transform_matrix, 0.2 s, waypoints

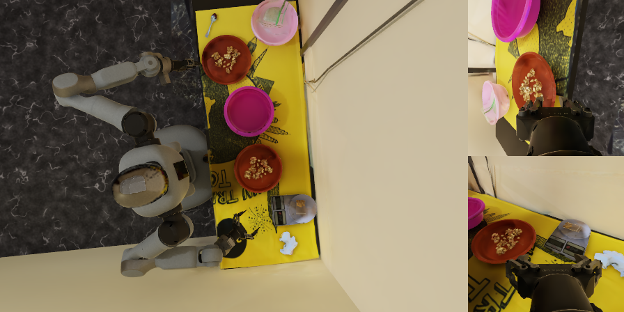R 299 -342 130, 78 22 -59, 29 -96 3, 102. L 274 460 73, 68 -6 -73, -73 6 -68, 37. Camera 324 30 1994, -1 -3 -100, 95 -32 0
right matrix: 0.558 0.289 0.778 0.299 0.194 -0.957 0.217 -0.342 0.807 0.030 -0.590 0.130; gripper: 0.102
left matrix: -0.086 -0.730 0.678 0.274 -0.996 0.060 -0.061 0.460 0.004 -0.681 -0.732 0.073; gripper: 0.037

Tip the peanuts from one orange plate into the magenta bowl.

left matrix: -0.086 -0.731 0.677 0.312 -0.996 0.061 -0.061 0.456 0.004 -0.680 -0.733 0.024; gripper: 0.032
